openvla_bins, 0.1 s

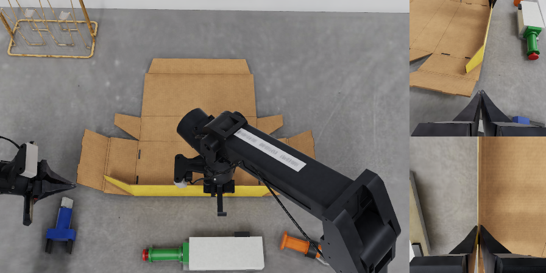R 29 107 836, -2 47 88, 0 -88 47, 3. L -277 102 798, 77 19 60, 17 86 -48, 0. Camera 853, 1 -45 -89

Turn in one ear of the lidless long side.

128 128 128 128 128 128 0 132 128 128 128 129 128 0
